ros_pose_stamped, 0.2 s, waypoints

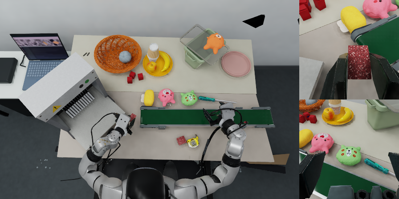R 351 -293 226, 84 34 -43, 38 -93 0, 82. L 325 87 121, 74 -44 -51, -51 -86 0, 25. Camera 79 -5 1034, 36 0 -93, 0 -100 0
right_pose: {position: {x: 0.3509, y: -0.2926, z: 0.2256}, orientation: {x: -0.830, y: -0.161, z: -0.523, w: 0.105}}
right_gripper: {position: 0.0818}
left_pose: {position: {x: 0.3253, y: 0.0868, z: 0.1212}, orientation: {x: 0.837, y: -0.230, z: 0.478, w: 0.134}}
left_gripper: {position: 0.0254}

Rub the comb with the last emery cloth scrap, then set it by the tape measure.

right_pose: {position: {x: 0.3508, y: -0.2925, z: 0.2255}, orientation: {x: -0.830, y: -0.161, z: -0.523, w: 0.105}}
left_pose: {position: {x: 0.3104, y: 0.0477, z: 0.1084}, orientation: {x: 0.816, y: -0.298, z: 0.465, w: 0.173}}
left_gripper: {position: 0.0000}
